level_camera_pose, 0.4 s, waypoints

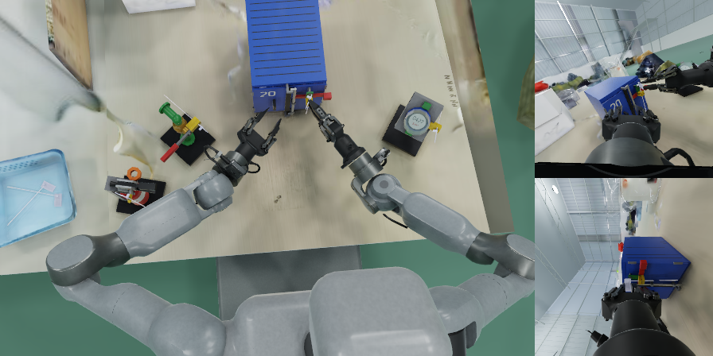R 111 1303 471, -61 -5 79, -1 100 6, 19. L 10 1324 443, 51 31 80, 74 33 -59, 44. Camera 1492, 0 98 20, 100 0 0
R528826368439495579499600506019 L503831361551531580574533441044

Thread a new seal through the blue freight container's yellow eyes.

R528828368439495579499600505012 L502831361551531580574533441045
